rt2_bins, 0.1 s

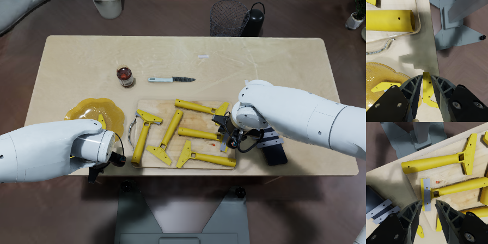R 438 -137 81, 3 8 -100, 28 95 9, 26. L 320 271 47, 2 17 -99, -99 13 0, 17. Camera 154 11 851, 38 1 -93, 6 -100 2

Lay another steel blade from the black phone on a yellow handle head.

0 129 122 133 128 128 122 170 128 128 128 128 128 128 213
